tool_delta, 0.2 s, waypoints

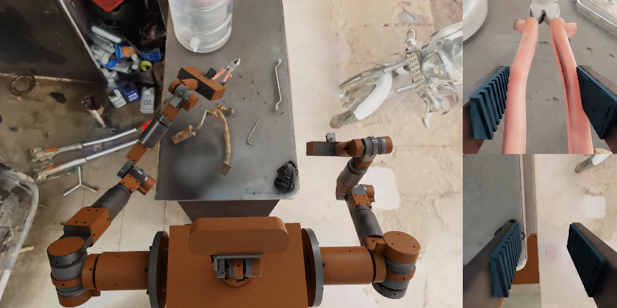R 329 1037 397, 1 94 34, 100 0 -2, 37. L -52 1102 715, 42 72 55, 80 0 -60, 50. Camera 1246, 1 94 35, 100 -1 0

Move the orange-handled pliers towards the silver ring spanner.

R500500500500500500499 L502504515501501498457
